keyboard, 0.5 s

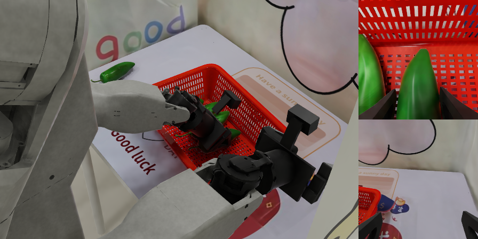R 225 601 526, 71 38 59, 65 -2 -76, 89. L 105 842 797, 52 79 32, 52 1 -85, 49. Base. Head 0 61. Camera 870, 0 70 72, 100 0 0

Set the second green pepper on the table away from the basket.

L> d3 s7 x16
